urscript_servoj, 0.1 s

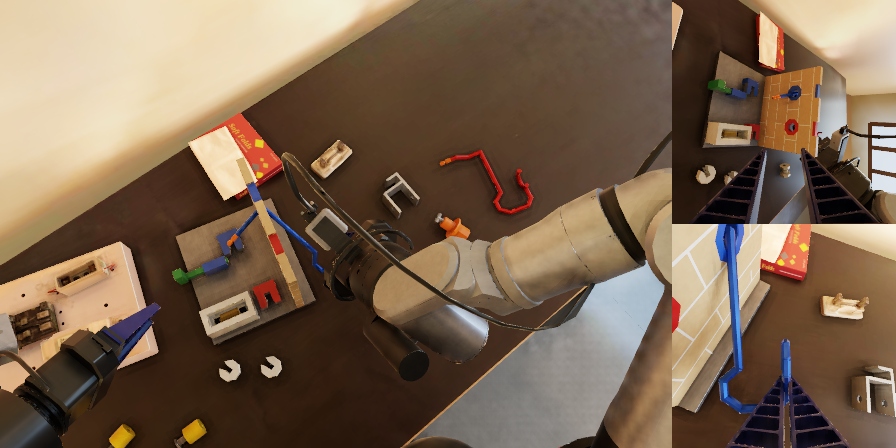R joints 42 -158 -52 -137 -48 49 6, 421 -125 68, 67 13 -73, 41 -88 22, 7. L joints 46 103 64 -132 128 31 37, 375 149 215, 54 -66 -52, 12 -55 82, 37. Camera 191 -20 810, 32 -14 -94, -39 -92 0
servoj([0.7339, -2.7516, -0.9125, -2.3982, -0.8335, 0.8489, 0.1056]) # right
rq_move(238) # right
servoj([0.7975, 1.8034, 1.1119, -2.3088, 2.2266, 0.5359, 0.6479]) # left
rq_move(164) # left

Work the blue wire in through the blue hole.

servoj([0.6912, -2.6986, -0.8507, -2.3510, -0.8706, 0.7384, -0.1177]) # right
rq_move(255) # right
rq_move(163) # left
